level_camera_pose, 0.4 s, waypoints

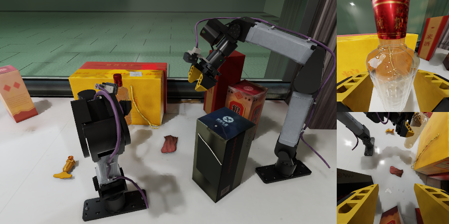R 96 320 694, -62 77 -14, -25 -2 97, 64. L -193 414 738, 38 6 92, 92 0 -38, 68. Camera 619, 0 54 84, 100 0 0
R524580424438577486475498597064 L452603434538506592592500462068

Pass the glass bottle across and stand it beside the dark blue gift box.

L478591426567496574573515434057
